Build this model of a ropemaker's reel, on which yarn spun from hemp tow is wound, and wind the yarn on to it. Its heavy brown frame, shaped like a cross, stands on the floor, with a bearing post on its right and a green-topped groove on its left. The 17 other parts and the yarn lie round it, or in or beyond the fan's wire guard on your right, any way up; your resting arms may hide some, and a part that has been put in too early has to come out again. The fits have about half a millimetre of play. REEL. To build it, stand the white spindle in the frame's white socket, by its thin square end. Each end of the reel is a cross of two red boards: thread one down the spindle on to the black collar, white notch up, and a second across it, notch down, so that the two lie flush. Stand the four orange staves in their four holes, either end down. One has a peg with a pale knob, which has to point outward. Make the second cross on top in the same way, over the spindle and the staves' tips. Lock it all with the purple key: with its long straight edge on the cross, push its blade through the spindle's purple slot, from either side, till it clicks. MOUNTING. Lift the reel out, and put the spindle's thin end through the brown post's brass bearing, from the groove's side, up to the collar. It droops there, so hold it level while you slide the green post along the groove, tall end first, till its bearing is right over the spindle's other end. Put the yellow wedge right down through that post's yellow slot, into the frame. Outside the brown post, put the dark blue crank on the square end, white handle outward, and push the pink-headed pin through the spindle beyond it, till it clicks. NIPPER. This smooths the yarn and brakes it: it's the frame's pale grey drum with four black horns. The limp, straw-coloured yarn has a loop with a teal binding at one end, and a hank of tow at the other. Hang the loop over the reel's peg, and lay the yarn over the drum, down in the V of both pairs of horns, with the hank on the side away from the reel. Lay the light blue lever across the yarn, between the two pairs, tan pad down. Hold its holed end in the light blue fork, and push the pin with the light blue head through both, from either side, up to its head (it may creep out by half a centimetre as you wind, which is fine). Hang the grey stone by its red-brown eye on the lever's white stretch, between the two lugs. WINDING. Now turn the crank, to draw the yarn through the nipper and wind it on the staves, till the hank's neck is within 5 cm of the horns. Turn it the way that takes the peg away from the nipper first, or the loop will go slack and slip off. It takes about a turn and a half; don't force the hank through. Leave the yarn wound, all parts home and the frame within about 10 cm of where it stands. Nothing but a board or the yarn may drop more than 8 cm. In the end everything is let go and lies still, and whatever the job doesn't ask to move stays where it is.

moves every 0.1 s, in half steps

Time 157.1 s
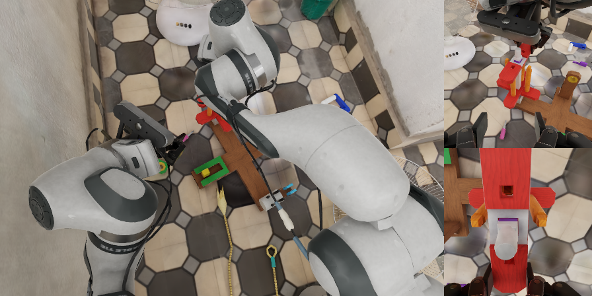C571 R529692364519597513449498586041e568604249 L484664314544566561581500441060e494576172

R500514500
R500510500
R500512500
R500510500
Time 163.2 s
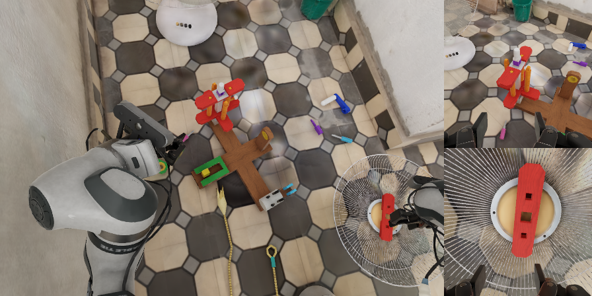C571 R664724258494597476599502483062e610578206 L484664314544566561581500441060e494576172

R529546488496518496500
R519532490498512498500
R506512498
R504504502
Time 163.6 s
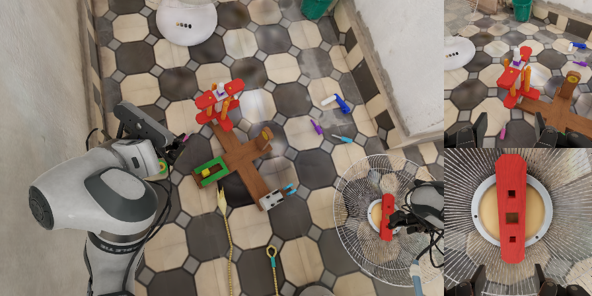C571 R667730256493597475597501475062e612580214 L484664314544566561581500441060e494576172

R502500504
hold
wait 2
R500522496
R499544488502502498500
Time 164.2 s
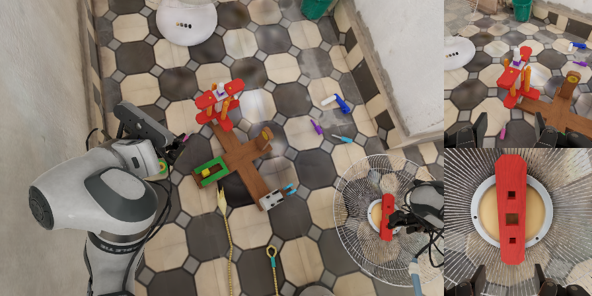C571 R667732255493597475597501475062e612581216 L484664314544566561581500441060e494576172

R499566484
R497568484
R497552490
R500538494
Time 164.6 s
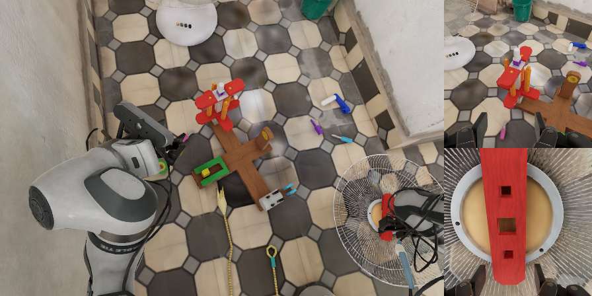C571 R666743252494597475597500475062e614585226 L484664314544566561581500441060e494576172

R498514498
hold
R500498500500500500460
R500500500500500500460
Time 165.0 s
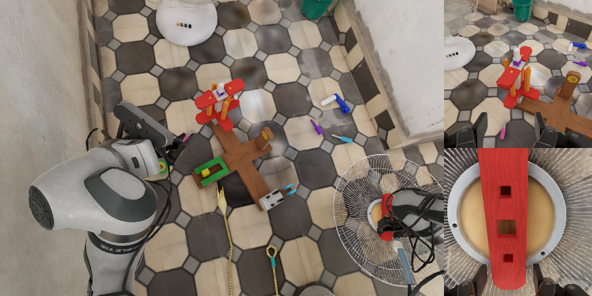C571 R666745252494597476597500475054e615586228 L484664314544566561581500441060e494576172

R500500500500500500460
R500500500500500500460
R500500500500500500460
R500500500500500500460
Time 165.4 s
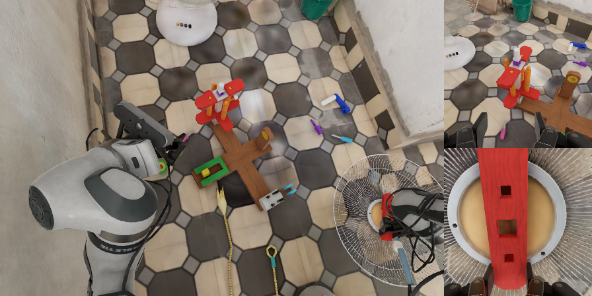C571 R666745252494597476597500475040e615585227 L484664314544566561581500441060e494576172

R500478500500500500460
R500456500
R492428503500496500490
R482422505500494500490
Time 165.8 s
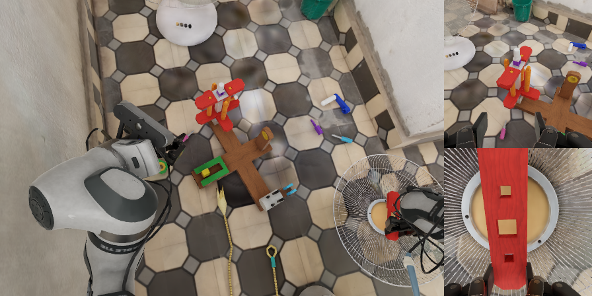C571 R666735253494597476597500477040e613581217 L484664314544566561581500441060e494576172

R475422510500492500490
R473426512500492500490
R469428517500492500490
R463430519500492500490
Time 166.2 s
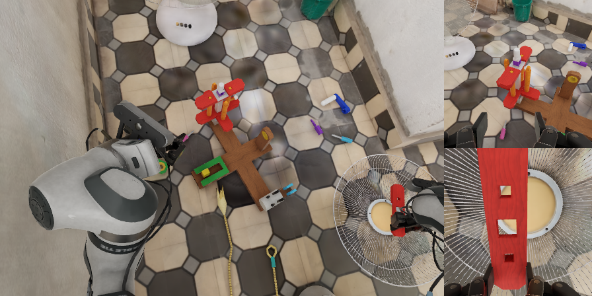C571 R660720256495597476599501483040e609577199 L484664314544566561581500441060e494576172

R458432523500492500490
R458434523500492500490
R456436526500490500490
R454440528500490500490
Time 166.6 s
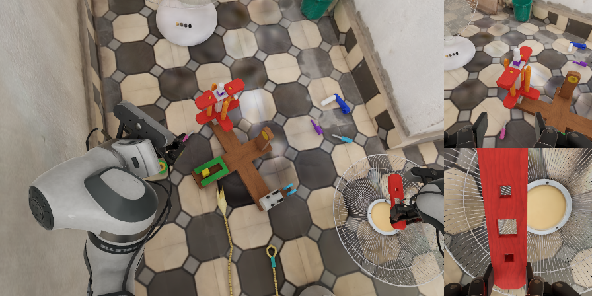C571 R651706262497597477599501490040e606577187 L484664314544566561581500441060e494576172

R450444530500492500490
R446446532498492500490
R443448535498492500490
R441450535500492500490
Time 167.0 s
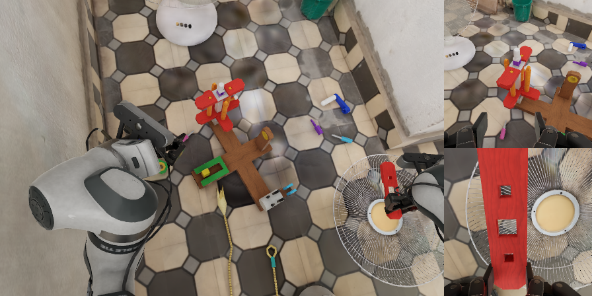C571 R640695269499597476600500497040e605577182 L484664314544566561581500441060e494576172

R439454535500492502490
R439458535500492502490
R437460539500492502490
R437462539500492500490
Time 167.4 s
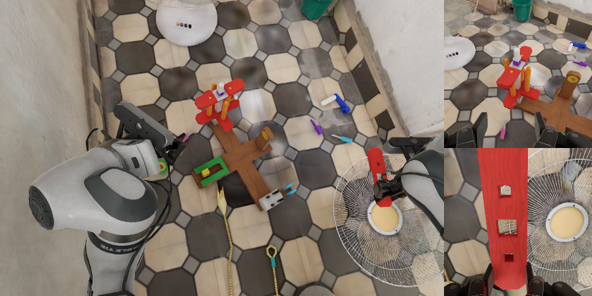C571 R627686277500597477600500503040e604577182 L484664314544566561581500441060e494576172

R435466539498492500490
R435468541498492500490
R433472544498492502490
R435472541500492502490
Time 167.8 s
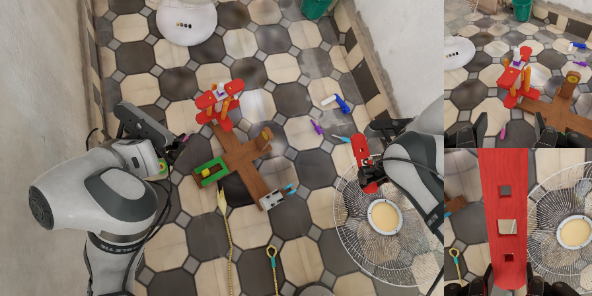C571 R614679285502597477600500510040e603577187 L484664314544566561581500441060e494576172

R433474542498492502490
R431476542498490500490
R431480544498492500490
R431480544500492500490
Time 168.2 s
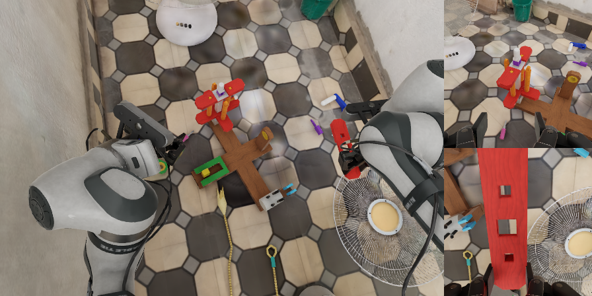C571 R600674294504597477599500517040e601576194 L484664314544566561581500441060e494576172

R431482544498492502490
R429484544498492500490
R429486546498492500490
R429486544500492500490
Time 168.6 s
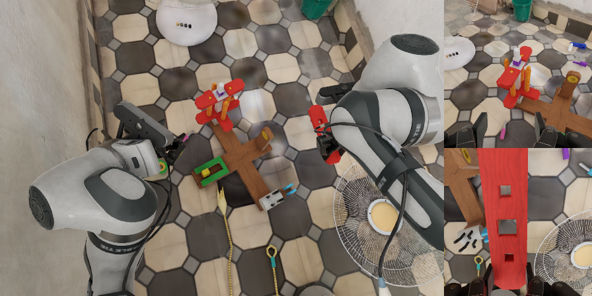C571 R585671303505597477597500523040e597577203 L484664314544566561581500441060e494576172

R431486544498492502490
R431490544498490500490
R429494546498490500490
R427494544498492500490
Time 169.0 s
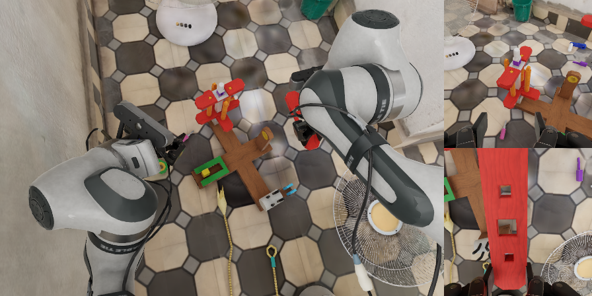C571 R571669312507597478595500530040e592579213 L484664314544566561581500441060e494576172

R429494544498492500490
R429494546498492500490
R427498544498492500490
R429498544498492500490
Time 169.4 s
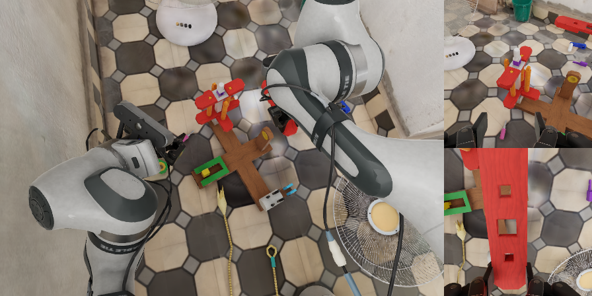C571 R557669321508597478593500536040e586583224 L484664314544566561581500441060e494576172

R429500544498492500490
R427502546498492500490
R427506546498492500490
R429508546498492500490
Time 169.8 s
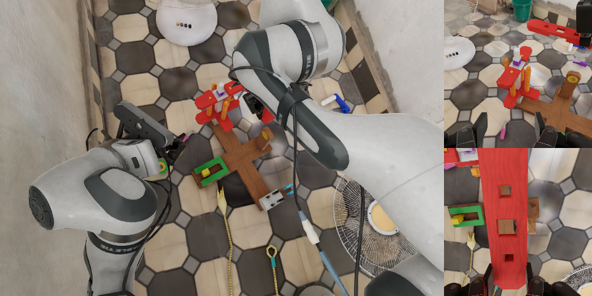C571 R542670330510597478591501542040e579590236 L484664314544566561581500441060e494576172

R429510544498490500490
R429512544498490500490
R433518542498492498490
R437522541500492498490
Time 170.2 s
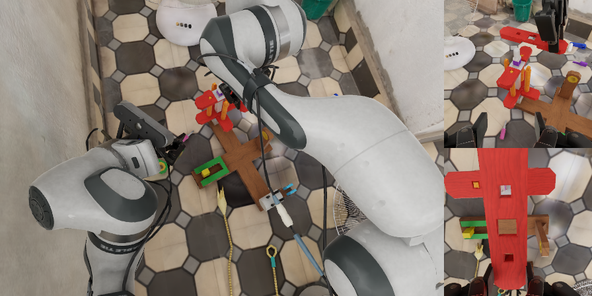C571 R528673339511597477588501548040e572601247 L484664314544566561581500441060e494576172

R454518532500494500490
R470510521500496500490
R489502507
R492500503
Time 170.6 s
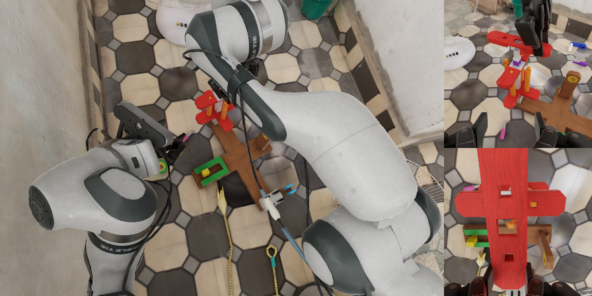C571 R523675342511597478587501550040e568608252 L484664314544566561581500441060e494576172

hold
hold
hold
hold
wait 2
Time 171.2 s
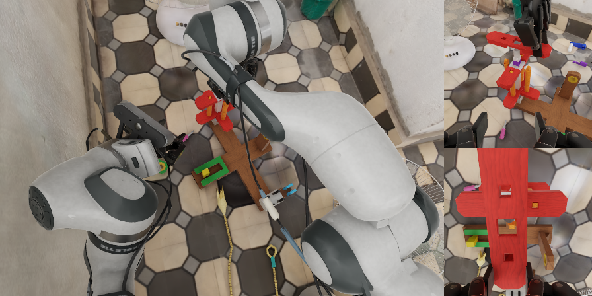C571 R522675342512597478587501550040e568609252 L484664314544566561581500441060e494576172

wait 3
R500506500
R500512500500500498490
R500512500
R498510502
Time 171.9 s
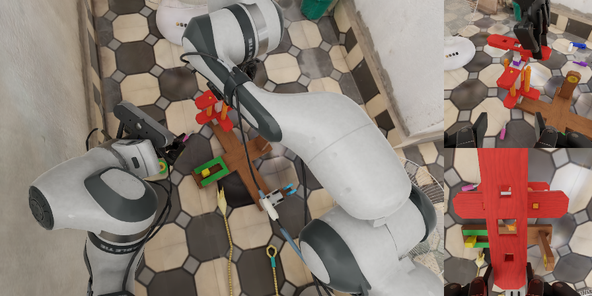C571 R522677342513597477587500550040e567609253 L484664314544566561581500441060e494576172

R498508502502502500490
R498510502
R498512500502500498490
R500504500
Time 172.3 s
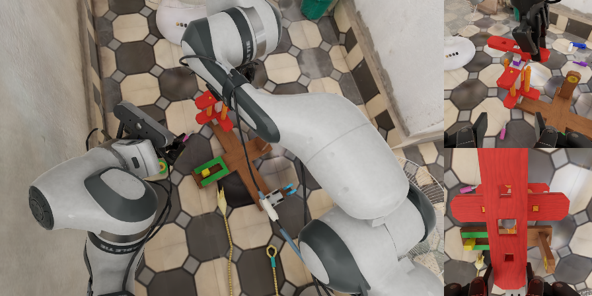C571 R522679342514597478587499550040e567609253 L484664314544566561581500441060e494576172

hold
R502506500
R500512500
R500516498
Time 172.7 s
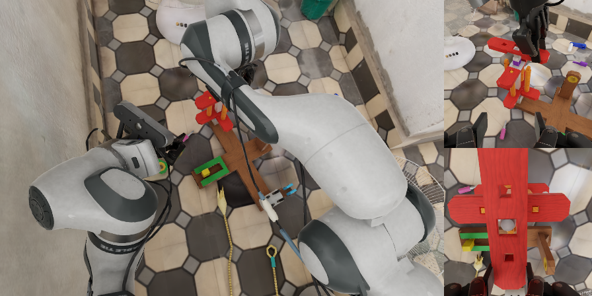C571 R522680343514597478587498550040e567609252 L484664314544566561581500441060e494576172

R500514498
R500512498
R500510500
R500512500
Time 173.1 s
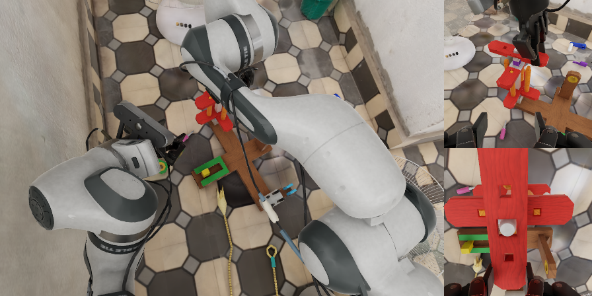C571 R522683343514597478587498550040e567609252 L484664314544566561581500441060e494576172

R500514500
R500514498
R500514498
R500514500
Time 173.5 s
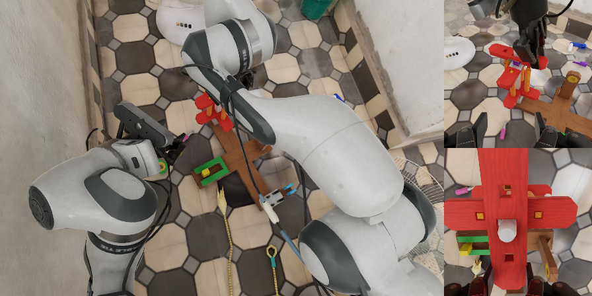C571 R522686343514597478587498550040e567609252 L484664314544566561581500441060e494576172

R500512500
R500512500
R500512500
R500514500
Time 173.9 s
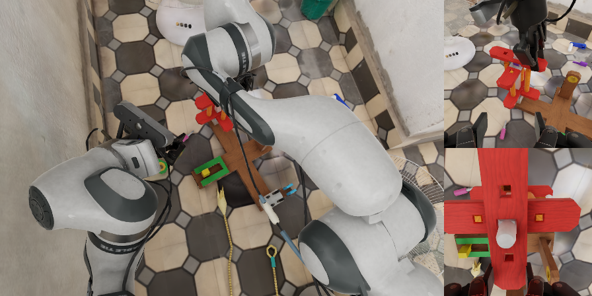C571 R522688343514597478587498550040e567609252 L484664314544566561581500441060e494576172

R500514498
R500508498
hold
hold
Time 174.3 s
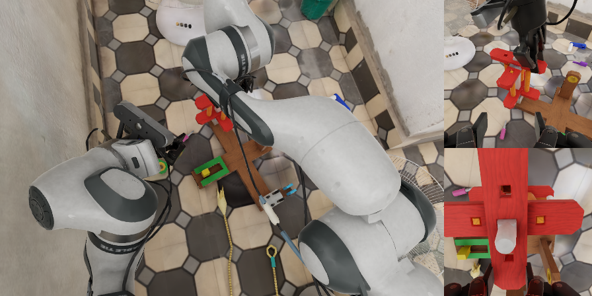C571 R522689343514597479587498550040e567609252 L484664314544566561581500441060e494576172

hold
hold
hold
hold
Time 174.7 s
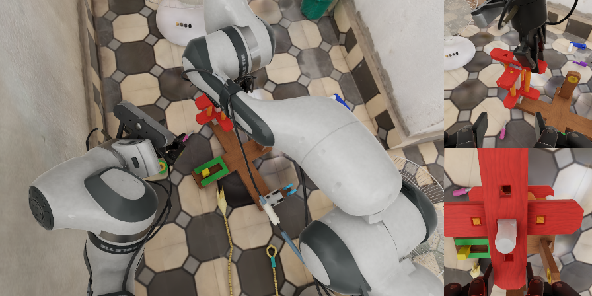C571 R522689342514597479587498550040e567609252 L484664314544566561581500441060e494576172

hold
R500502500
R500504498502498502490
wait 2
R500504500
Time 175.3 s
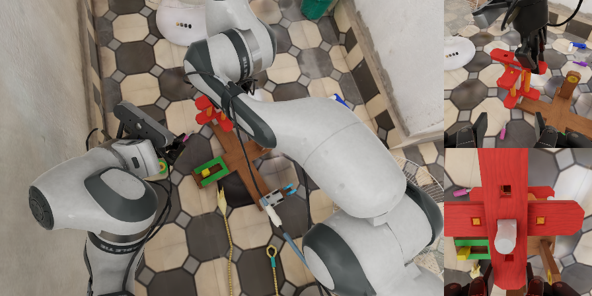C571 R522690342513597480587499550040e568607251 L484664314544566561581500441060e494576172

R500510500
R500516500
R500516502
R500514502
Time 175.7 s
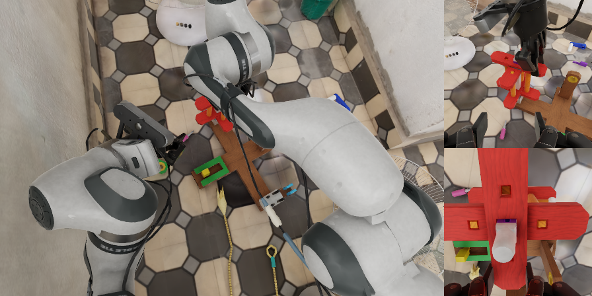C571 R522692342513597479586499550040e567608251 L484664314544566561581500441060e494576172

R500510502
R500510502
R500510502
R500508502
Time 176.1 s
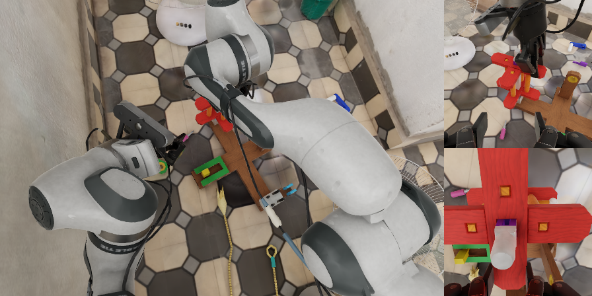C571 R522694342513597479586499550040e567608252 L484664314544566561581500441060e494576172

R500504502
hold
hold
R500502500500500498514
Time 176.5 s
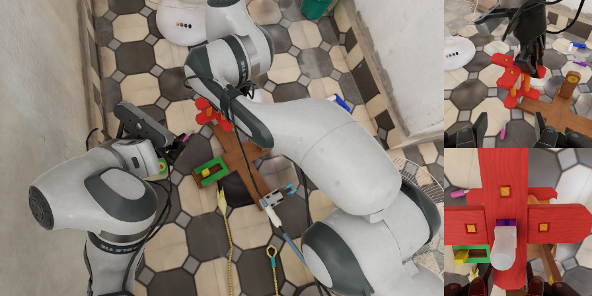C571 R522694342513597480586499550040e567608252 L484664314544566561581500441060e494576172

R500500500500500498510
R500500500500500500510
hold
hold
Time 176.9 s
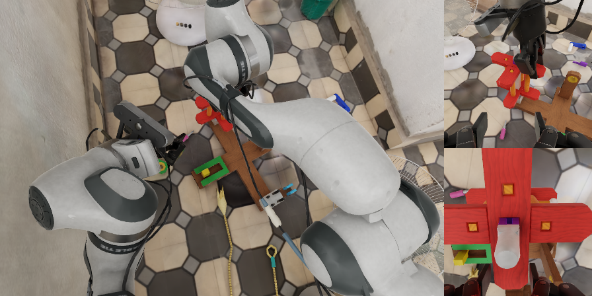C571 R522694342513597480587499550050e567608252 L484664314544566561581500441060e494576172

hold
R496478502
R495458506
R507442511500500500483
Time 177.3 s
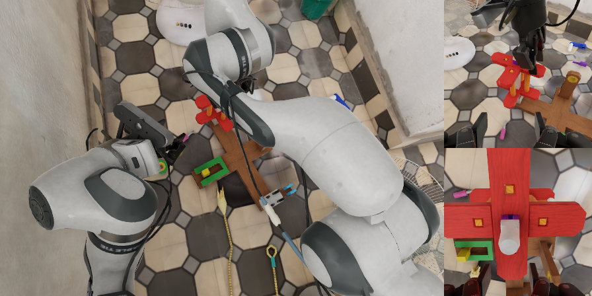C571 R522688343513597480586499550049e568608252 L484664314544566561581500441060e494576172

R521446514502500500483
R553474512502502502487
R575494506504502502500
R584510501
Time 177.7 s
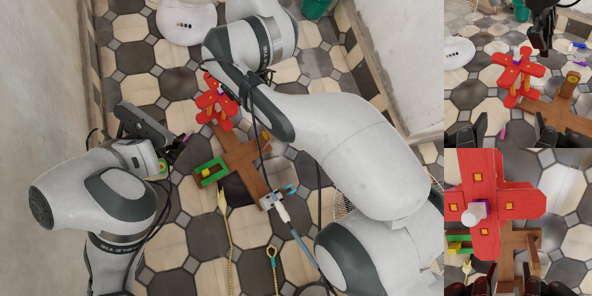C571 R533683345512598481587499549034e572603250 L484664314544566561581500441060e494576172

R580512502504500504500
R576510502504500504500
R580510502506500504500
R578514500
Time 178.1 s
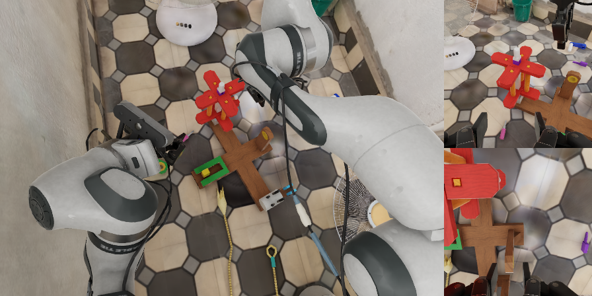C571 R550685346510598484587499549034e580596245 L484664314544566561581500441060e494576172

R576516500504500502500
R577518504506500504500
R577518504506500504500
R576522500
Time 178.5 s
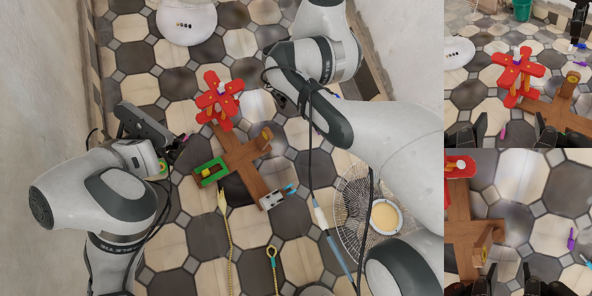C571 R567689346508599487587499549034e585592241 L484664314544566561581500441060e494576172

R572526502504500504500
R573530504506500504500
R574528502506502504500
R570532500
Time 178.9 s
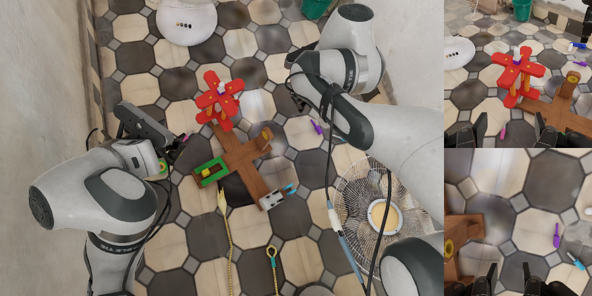C571 R583694347506599490588499548034e590590239 L484664314544566561581500441060e494576172

R566536503504500504500
R564542503504500504500
R567546505506500504500
R563550505
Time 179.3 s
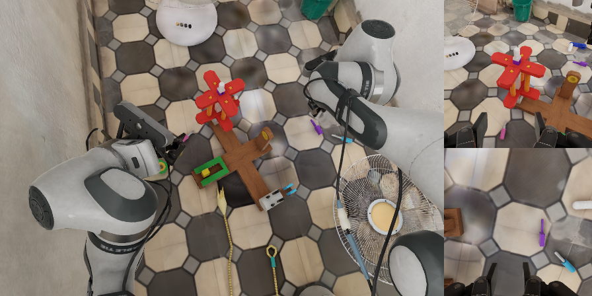C571 R597703347504600493588499547034e593591240 L484664314544566561581500441060e494576172

R557554505504500504500
R552560504504500504500
R550562504506500504500
R545566504506500504500
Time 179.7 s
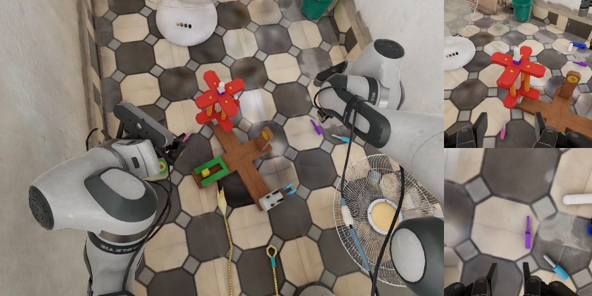C571 R608716348502600496588500547034e596594244 L484664314544566561581500441060e494576172

R539568505504502504500
R533570505504502504500
R527568506
R514550505
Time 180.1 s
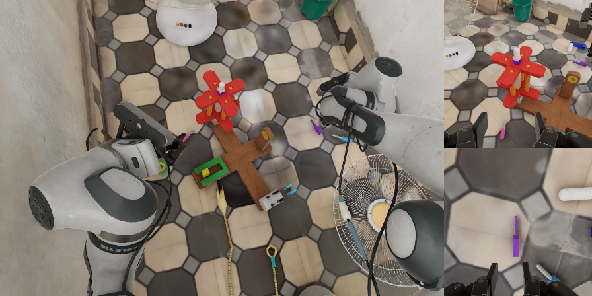C571 R615730348501600498589500546034e599598249 L484664314544566561581500441060e494576172

R510534503502500502500
R502512504
R502504502
hold
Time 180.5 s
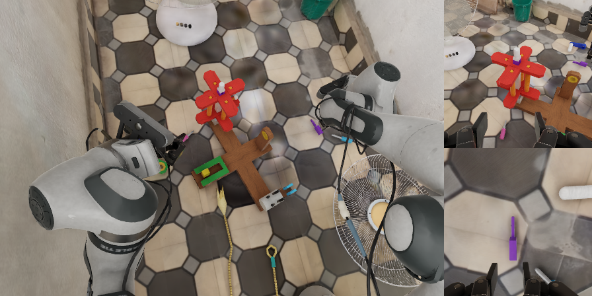C571 R616733348500600499589501546034e600600252 L484664314544566561581500441060e494576172

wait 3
R500524502
R500546504
R502566506502500500500
R502568506
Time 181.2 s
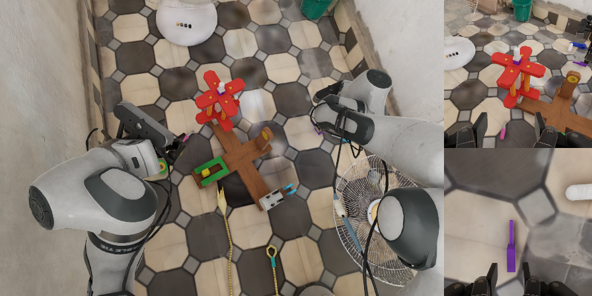C571 R616742348500600500589500546034e600604255 L484664314544566561581500441060e494576172

R500550504
R500536504
R500512504
hold
